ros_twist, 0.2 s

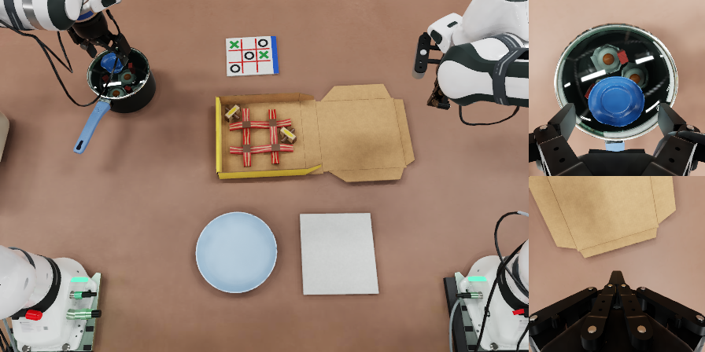R 412 -376 177, 2 -1 -100, 97 -24 2, 0. L 565 428 152, -2 0 -100, -30 -95 1, 84. Camera -108 16 1032, 36 1 -93, 0 -100 -1

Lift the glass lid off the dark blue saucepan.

right_twist: {linear: {x: 0.000, y: 0.000, z: 0.000}, angular: {x: 0.00, y: 0.00, z: 0.00}}
right_gripper: {position: 0.000}
left_twist: {linear: {x: 0.002, y: 0.001, z: -0.031}, angular: {x: 0.00, y: 0.00, z: 0.00}}
left_gripper: {position: 0.084}
